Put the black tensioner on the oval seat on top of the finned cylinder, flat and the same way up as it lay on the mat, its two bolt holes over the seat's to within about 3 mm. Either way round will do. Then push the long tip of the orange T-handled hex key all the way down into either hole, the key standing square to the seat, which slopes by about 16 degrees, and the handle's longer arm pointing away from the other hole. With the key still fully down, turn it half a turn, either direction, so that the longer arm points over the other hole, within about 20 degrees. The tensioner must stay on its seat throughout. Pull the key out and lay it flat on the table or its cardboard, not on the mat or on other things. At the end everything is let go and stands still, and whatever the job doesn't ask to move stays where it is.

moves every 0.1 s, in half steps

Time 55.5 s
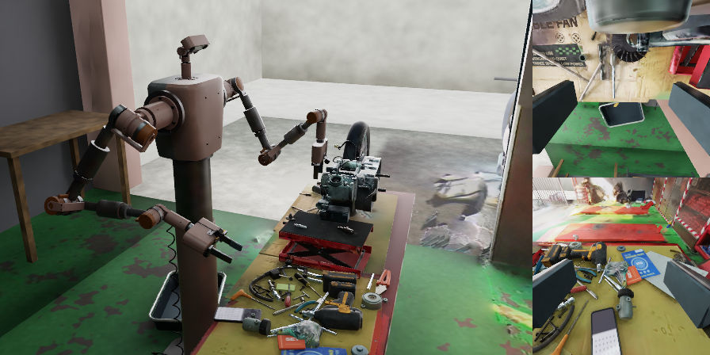C520 R475689601587537468465500406078e329661643 L563688791498600504464503407078e510667818

R500520516497488512500 L479498481
R499538525492478526500 L454502467500502500500
R500560544486462540500 L426500441
R499576557483452550500 L407500426498504499500
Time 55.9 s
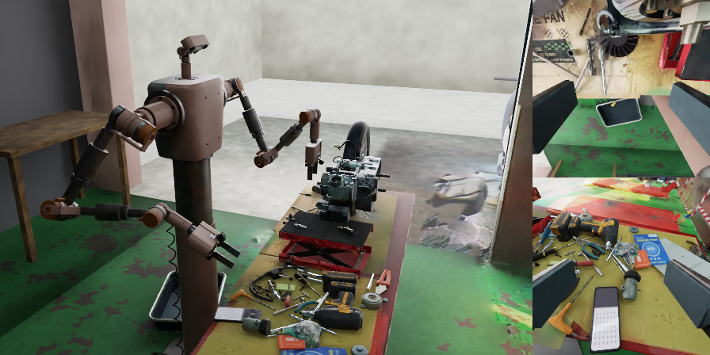C520 R474700609581555482486489402078e332662627 L553687782499600503463502407078e505669811

R499582562481446556500 L404506410498508499500
R502582561481446556500 L409514406498508499500
R505582560481446556500e629548429 L423530398498506499500e457516466
R505582560481448556500e647556460 L435542393497506501500e467512477
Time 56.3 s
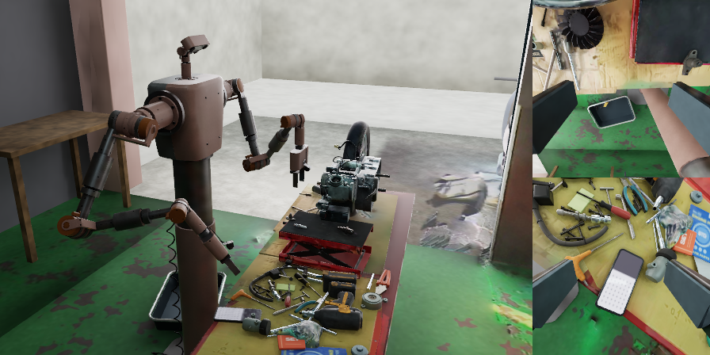C520 R473715622559581500528479406078e348667607 L538689764500600501460501408078e497673802

R507576560484450556500 L451554396499508502500
R507574560483450553500 L465562401500506500500
R509566553486456545500 L474556416e496500491
R509560549488462541500 L479548432500504500500e511496502
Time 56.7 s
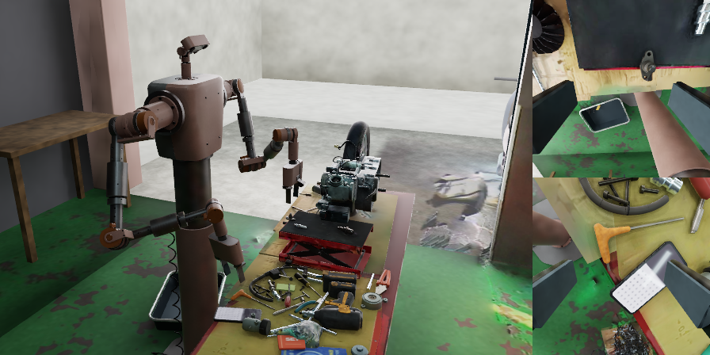C520 R472731635523597505566488425078e378676606 L530699742499600499456499410078e492674797

R509548537490472533500 L486536457
R508538530492478526500 L490524473
R505526519494484518500 L494514490e521496516
R505516512496490511500 L498508499e531494527
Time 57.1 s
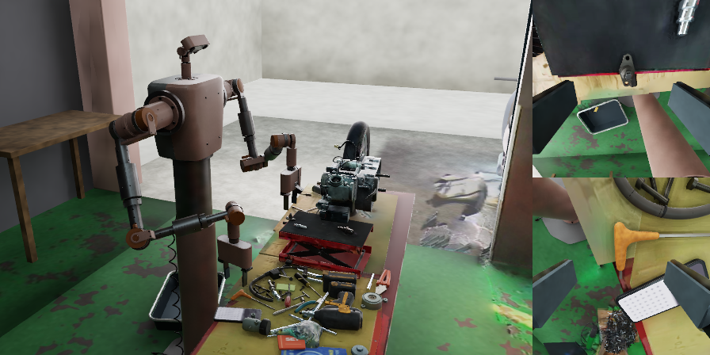C520 R472740642501600501580500439078e395678610 L528704735499600499454498411078e495673797

R505508503497496505500 L503506506
R504502500 L501506505
R504500498 L498506503
R502500497 L499504502
R503500495
R504500498
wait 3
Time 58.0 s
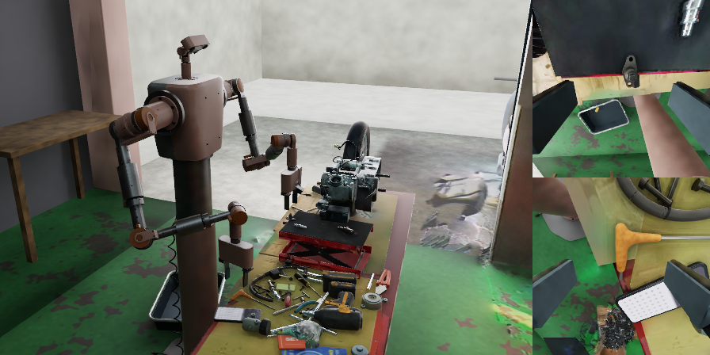C520 R472740642500600500580500441078e397679610 L528704736499600499454499411078e497672799

R494518494500500500482 L502518497500500500462
R488536489500500500482 L503534490501500498462
R485542487500500500475 L502538492503498499480
R485542487500500500480 L500534496502500501495e519496523
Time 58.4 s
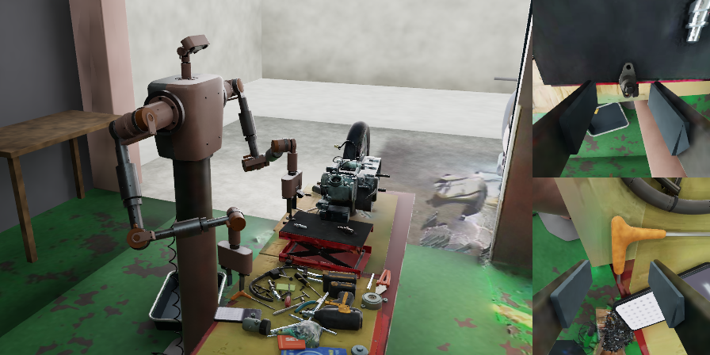C520 R471746640501600500580500441047e395679610 L528710734500600499455499411042e497672800

R491538492500500500492 L500528500e525494528
R493536496 L502524504
R497528498 L502512501
R498524499 L499504502
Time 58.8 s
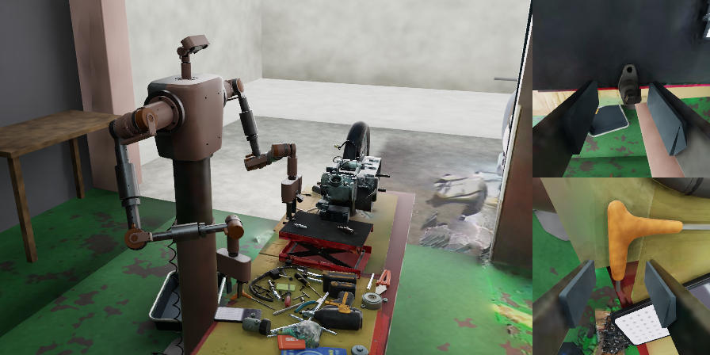C520 R470753638501600500580500440043e393679610 L529714734500600500455500411041e500672803

R500514500 Le515494511
R499504502 Le515494511
hold
hold
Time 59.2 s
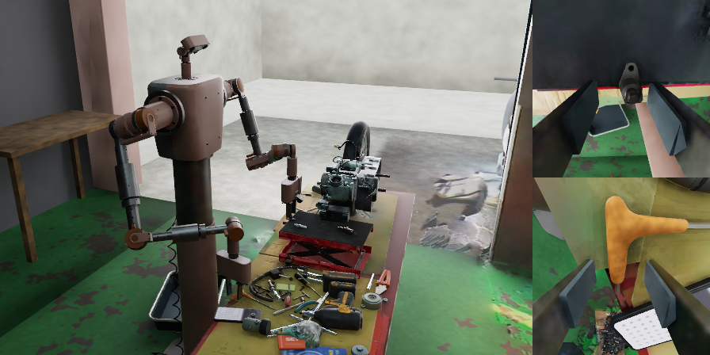C520 R470754638500600500580500440043e393679610 L528714734500600500455500411041e501671804

hold
R498512503500500500486 L496508491498500499486
R498524508500500500486 L491518483497502501486
R499516506502500501474 L493512489499502502478
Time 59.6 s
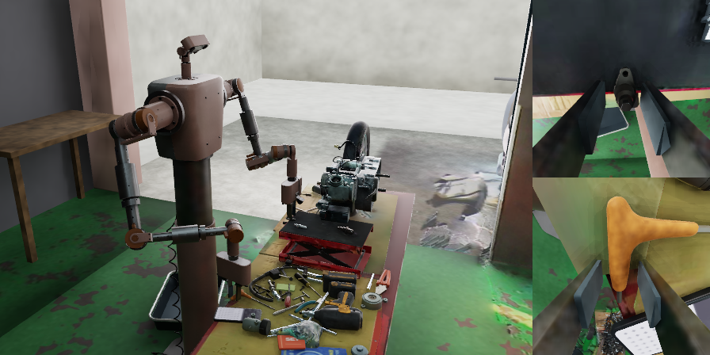C520 R470756639500600500580500440024e392679611 L529716733500600499454499411023e501671804

R499504502502500501478 L498504496500500500481
R500500500500500500490 L498500499500500500492
R500500500500500500490 L498500499500500500494
R500500500500500500490 L500500500500500500494
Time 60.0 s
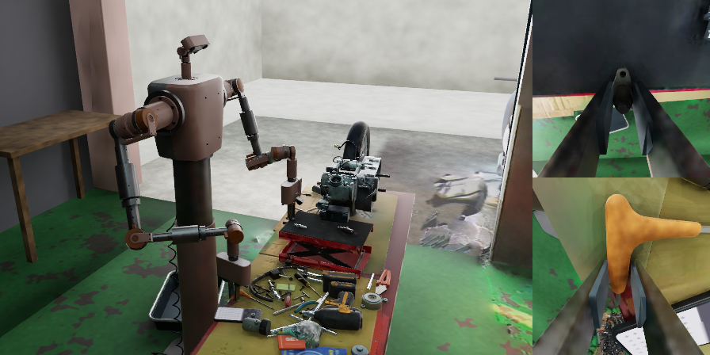C520 R470757639500600500580500440018e392679611 L528716733500600499454499411016e501671804

L500500500500500500494
R500474500 L500474500500500500504
R500448500 L502446501
R507414504502502501490 L502412501497498501500e535476483
R511392504503504499490 L503386499496494500500e544468475
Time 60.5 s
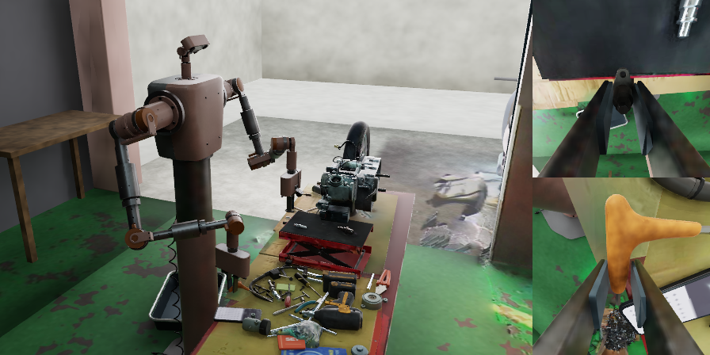C520 R469745640498600501580502440018e395679610 L527704733499600499456499410016e504669801

R527384513507510500490 L504374498495494501500
R535384520511514502490 L503372495492492502500
R549388531517520503490 L503372495491492504500
R557394537519522504490 L504372498491492504500e546448457
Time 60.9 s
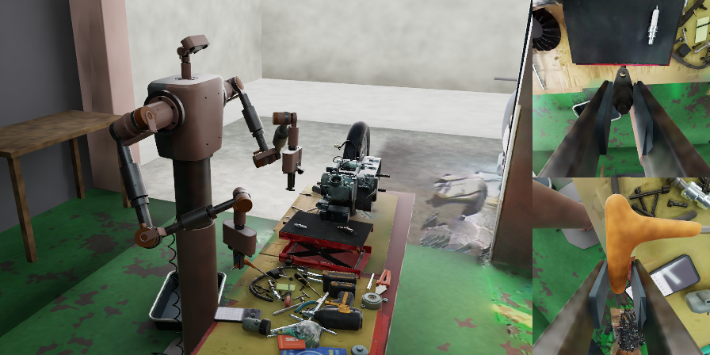C520 R476722645496599510572509431018e406677612 L528678733497600495461494408016e511661792

R565402544522526506490 L520376502489490503500e559438469
R569406549525530505490 L535378507489490503500
R571408553527532506490 L566400517489486503500
R571408553526530508490 L588420523488486505500e571436529
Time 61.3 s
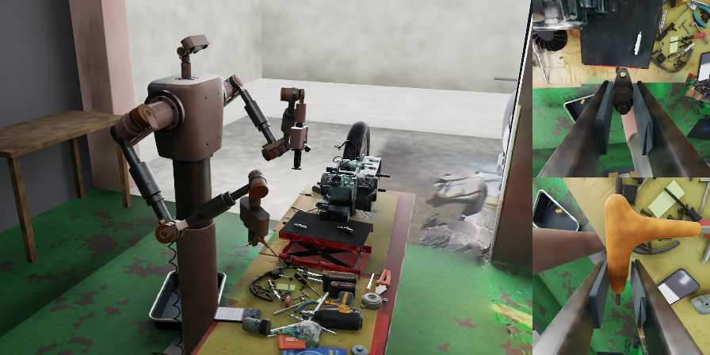C520 R489704654496596527555525420018e424674621 L536656735494599486469485406016e521650788

R573408554527530506490 L608454532490486506500e574442564
R573408554527530506490 L620476537491488504500
R570408554527530506490 L622492540493486505500
R570408554527530506490 L619500541493486505500
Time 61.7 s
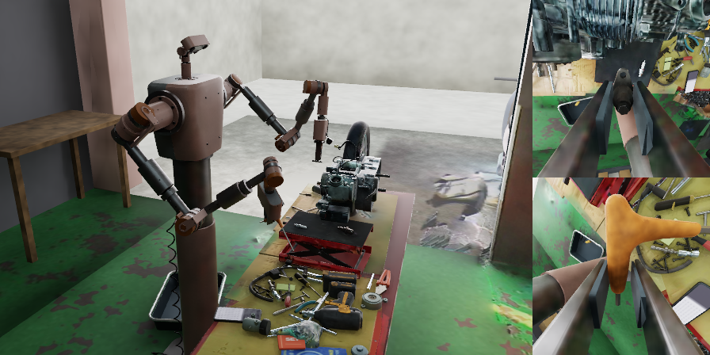C520 R504686665499589545534543416018e439668630 L560652742492598479477478405016e533640800

R569408553527530506490 L618500540494486503500
R570408552526530508490 L612500537494488503500
R570408552526530508490 L596504525494490503500
R571408553527530506490e548458514 L579508515495490504500
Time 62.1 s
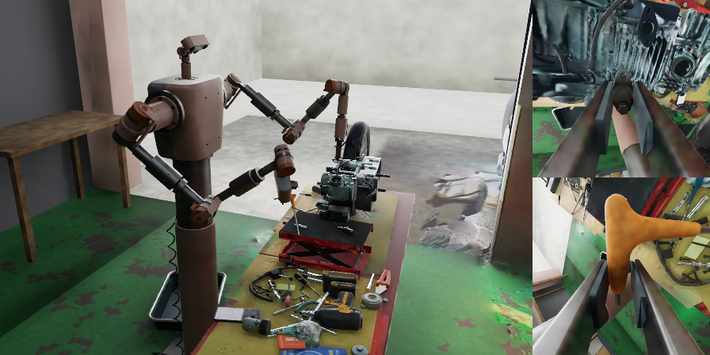C520 R516670674504581558514557419018e450661638 L579653748492596475484474405016e538634807

R569408553527530506490e543460506 L553520491498494503500
R568410551527528506490 L536528474
R565414547525526505490 L519526472
R562416545522526506490 L513520477
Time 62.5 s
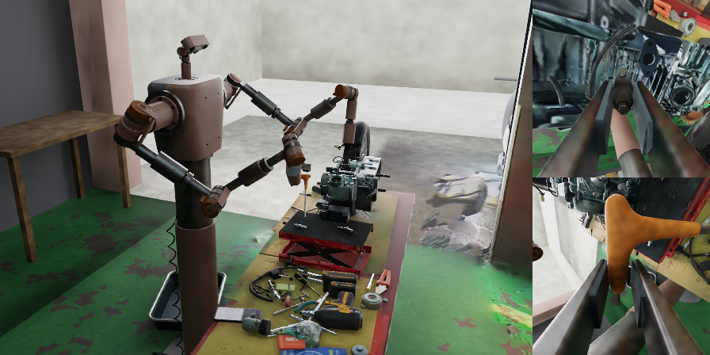C520 R532650685516568571492573432018e458653641 L588658744491596474487473405016e540630806

R551430539519522504490e523474497 L507510488
R543442534517518503490e515482481 L502502497
R528466519510512503490
R518476513506508501490
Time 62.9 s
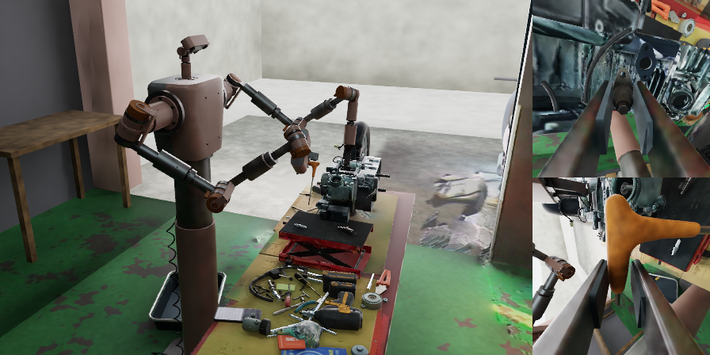C520 R539640691523562575482579441018e461649641 L588659743491596474487473405016e540630805

R509488508
R502496504e502500485
Re501500482
hold
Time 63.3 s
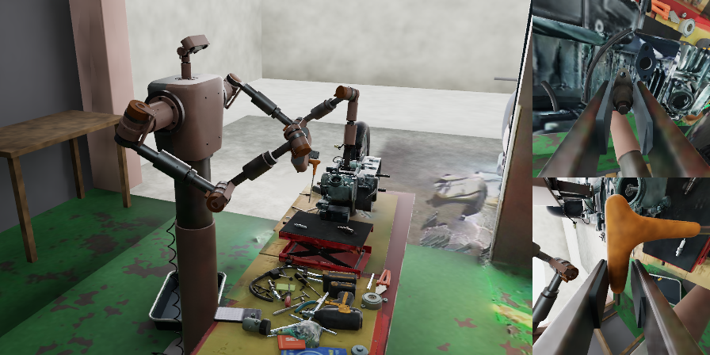C520 R540639692524561576482580442018e462649640 L588659743491596474487473405016e540630805

hold
hold
L503508488
L507516476498498499500
L508520470
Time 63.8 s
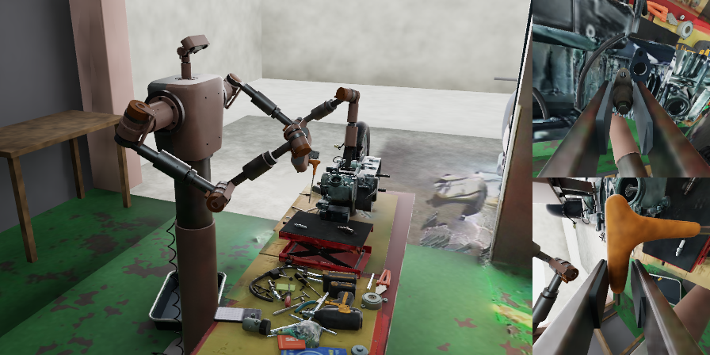C520 R540639692524561576481580442018e462649640 L589660740492596473487472405016e540630804

L508520470
L505516475
L505512480
L502506489
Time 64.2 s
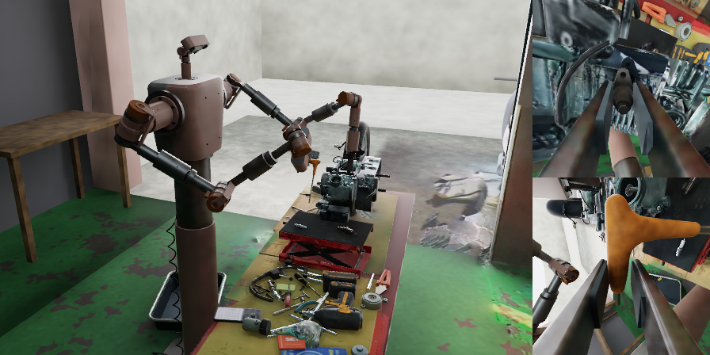C520 R540639692524561576481580442018e462649640 L590663736491596473488472405016e539629801

L500502496
hold
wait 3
L504506493
L508512486
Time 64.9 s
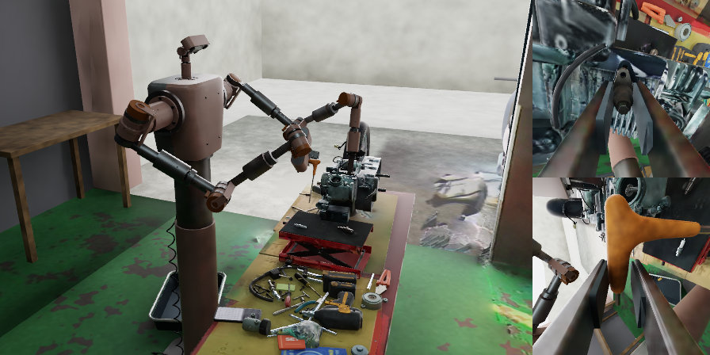C520 R540639692524561576481580442018e462649640 L591664735491596473487472405016e539629800

L506510490
L502502497
hold
hold
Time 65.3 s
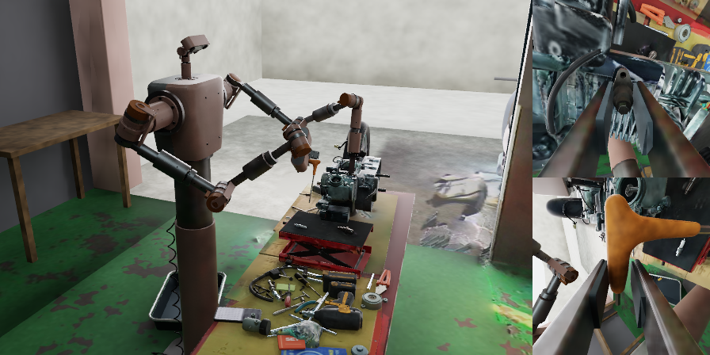C520 R540639692524561576481580442018e462649640 L592665734492596473487472405016e540628799

L500502500501500498519
L500502500501500498519
L500500500500500500507
hold
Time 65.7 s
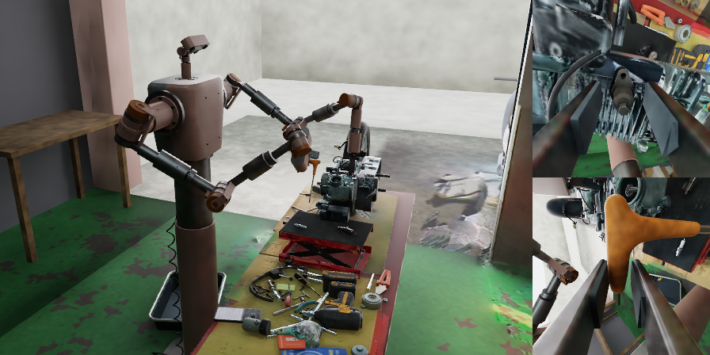C520 R540639692524561576481580442018e462649640 L592665734492596473487472405034e540628799

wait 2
L500476507
L504450514
L500432512498500499509
Re500500468 L495424509496500500509
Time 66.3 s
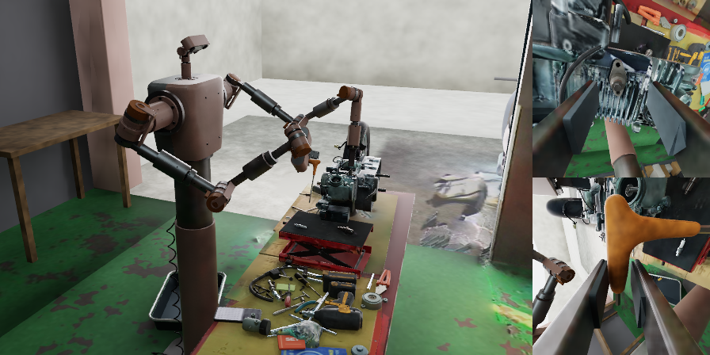C520 R540638692524560576481580443018e462648640 L591655735492596472487472405042e541625799

R505494515e505494471 L474420489491504499506
R511492529 L451418472486508501500
R512486544 L430420453481510501500
R514484547 L420424442478512501500
